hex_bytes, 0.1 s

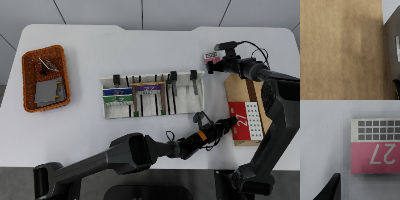R 314 828 505, -14 80 58, 97 0 22, 96. L 320 776 225, 87 0 49, 0 -100 0, 5. Camera 877, 1 93 37, 100 -1 0

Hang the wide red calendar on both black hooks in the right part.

7F88028138027FB7F50687FC7F6802800800800FFF
